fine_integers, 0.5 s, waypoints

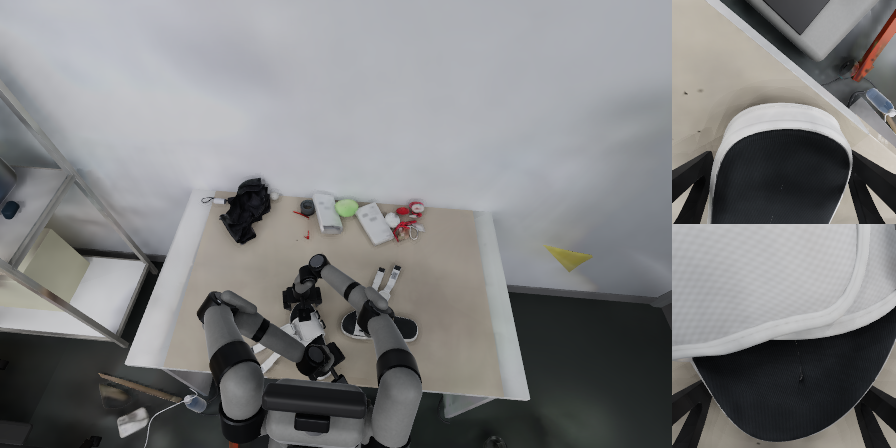R 396 104 19, -15 -5 -99, -26 97 -1, 89. L 194 12 21, 2 8 -100, -66 75 5, 83. Camera -98 -26 1292, 57 3 -82, 9 -100 3
39562,10363,1886,3850,-29598,398,8921,19359,1213,2111,-10809,28966,1043,8322

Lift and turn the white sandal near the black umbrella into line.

38677,10201,1732,3773,-29487,208,7812,18607,1008,2009,-10697,29156,1030,5020
